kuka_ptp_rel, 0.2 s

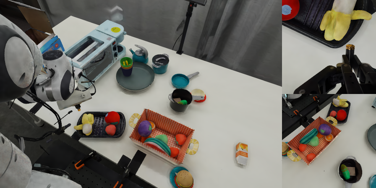R joints 16 4 19 -152 1 160 -21, 355 257 128, 1 6 -100, -82 58 2, 14. Camera 72 -255 871, 53 28 -80, 47 -89 0

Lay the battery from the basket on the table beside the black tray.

PTP_REL {A1 2.50, A2 3.10, A3 -0.52, A4 1.13, A5 -4.16, A6 2.09, A7 6.14}
GRIP(0.0)
